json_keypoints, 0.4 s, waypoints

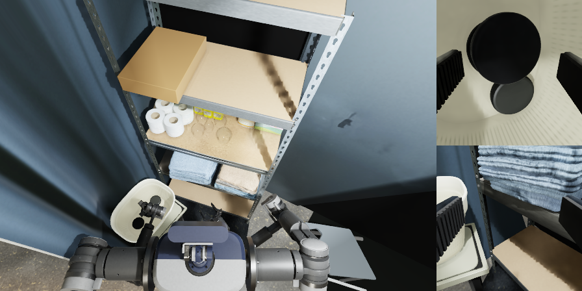R 370 3 -292, 83 53 -18, 54 -84 -4, 73. L 403 404 -469, 24 28 -93, 61 70 37, 72. Camera -103 -34 1136, 54 -2 -84, 0 -100 3
{"right": {"points": [270.3, -61.2, -271.3, 344.8, 41.9, -290.8, 394.6, -36.5, -294.1]}, "left": {"points": [374.2, 370.0, -357.5, 431.3, 436.4, -451.7, 375.2, 371.7, -486.1]}}

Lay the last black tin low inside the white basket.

{"right": {"points": [270.4, -61.0, -271.1, 344.6, 42.7, -290.6, 395.1, -37.0, -294.1]}, "left": {"points": [397.0, 355.2, -280.0, 442.7, 392.6, -394.7, 377.6, 324.8, -403.8]}}
